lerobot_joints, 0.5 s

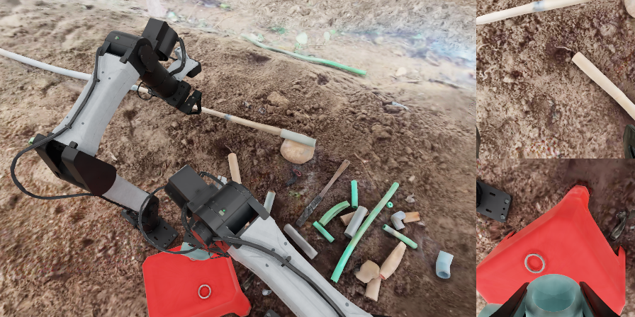R joints 84 84 95 -88 1 61, 35 10 625, 4 24 -97, 38 -90 -20, 34. L joints 13 77 96 -84 7 10, 272 308 669, 44 -2 -90, 2 -100 3, 98. Camera -76 -145 1186, 45 35 -82, 61 -80 0
{"right_j1.pos": 83.6, "right_j2.pos": 83.5, "right_j3.pos": 95.1, "right_j4.pos": -87.6, "right_j5.pos": 1.1, "right_j6.pos": 61.3, "right_grip.pos": 34, "left_j1.pos": 13.4, "left_j2.pos": 76.9, "left_j3.pos": 96.3, "left_j4.pos": -84.1, "left_j5.pos": 6.7, "left_j6.pos": 10.2, "left_grip.pos": 100}

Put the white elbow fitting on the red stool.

{"right_j1.pos": 94.4, "right_j2.pos": 101.3, "right_j3.pos": 104.7, "right_j4.pos": -87.1, "right_j5.pos": -3.9, "right_j6.pos": 49.6, "right_grip.pos": 0, "left_j1.pos": 13.4, "left_j2.pos": 76.9, "left_j3.pos": 96.3, "left_j4.pos": -84.1, "left_j5.pos": 6.7, "left_j6.pos": 10.2, "left_grip.pos": 100}
